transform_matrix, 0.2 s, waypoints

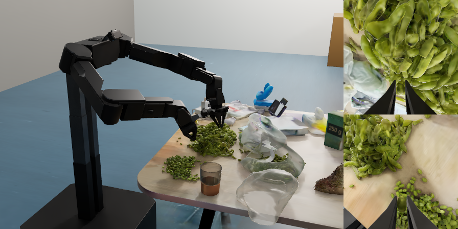R 522 -113 116, 28 37 -89, 57 -80 -16, 14. L 588 146 87, 26 -9 -96, -86 43 -27, 13. Camera 975 -1676 818, -31 89 -34, 94 33 0
right matrix: 0.773 0.571 0.277 0.522 0.460 -0.805 0.374 -0.113 0.437 -0.162 -0.885 0.116; gripper: 0.014
left matrix: -0.437 -0.862 0.256 0.588 -0.899 0.428 -0.094 0.146 -0.029 -0.271 -0.962 0.087; gripper: 0.013

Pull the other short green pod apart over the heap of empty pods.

right matrix: 0.770 0.571 0.284 0.523 0.457 -0.804 0.380 -0.113 0.446 -0.162 -0.880 0.116; gripper: 0.013
left matrix: -0.437 -0.864 0.250 0.586 -0.899 0.429 -0.090 0.147 -0.029 -0.264 -0.964 0.086; gripper: 0.012
